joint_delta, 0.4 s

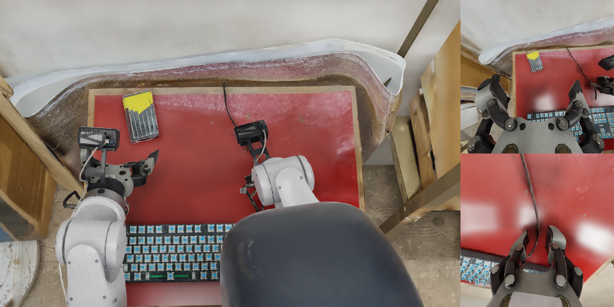R joints -70 -102 71 -89 -101 9 83, 439 -53 31, 34 6 -94, 18 -98 0, 34. L joints 88 -85 -93 -127 77 -8 -63, 465 231 225, 83 -16 -53, -18 -98 1, 121. Camera 79 66 1284, 32 -4 -95, -12 -99 0

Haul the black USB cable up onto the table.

R502520485514522517486495
